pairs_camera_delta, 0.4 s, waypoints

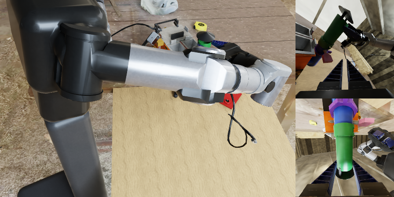R 200 -190 1014, -52 -46 72, -85 38 -37, 48. L 110 -101 1023, 96 22 -19, -20 2 -98, 15. Camera 895, 0 -69 -73

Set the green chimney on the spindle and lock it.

R: position x=+2 y=+0 z=+0 rotation rx=+0.1 ry=+2.9 rz=+3.0 grip=-45 | L: position x=+0 y=+0 z=+0 rotation rx=-0.1 ry=+0.0 rz=-0.1 grip=-1
